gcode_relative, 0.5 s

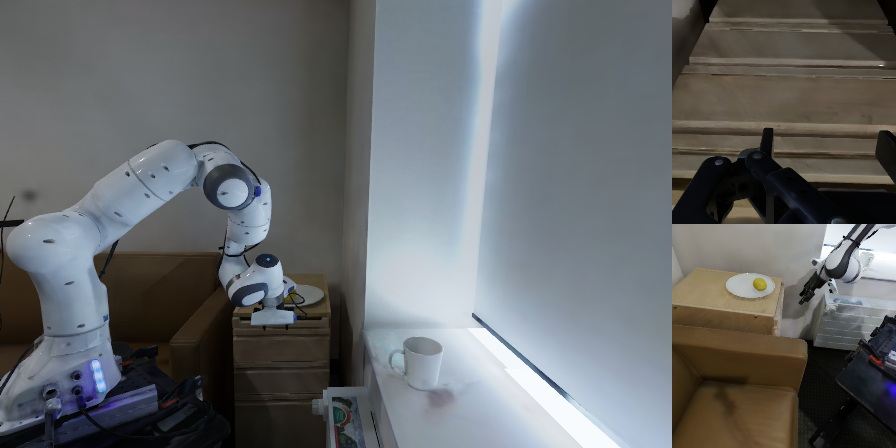R 586 28 188, 38 31 -87, -65 76 -1, 77. Camera -200 -848 732, 79 60 -13, 61 -79 2

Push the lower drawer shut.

G91 G1 X0.0 Y0.7 Z-0.3 A0.0 B0.0 C0.0 S76.1
